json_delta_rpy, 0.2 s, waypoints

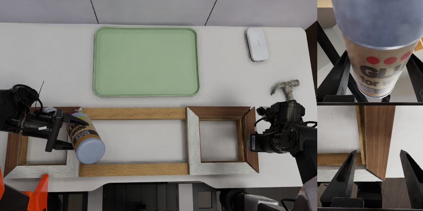R 194 -354 85, 4 0 -100, -4 -100 0, 56. L 217 169 167, -18 -91 -39, 80 -36 47, 67. Camera 146 1 873, 21 -6 -98, -2 -100 6

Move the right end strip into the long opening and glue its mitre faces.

{"right": {"position": {"x": -0.2, "y": -0.5, "z": 1.1}, "rotation": {"roll": -0.3, "pitch": -0.5, "yaw": 0.1}, "grip": 0.60}, "left": {"position": {"x": 0.1, "y": 0.0, "z": 0.1}, "grip": 0.50}}
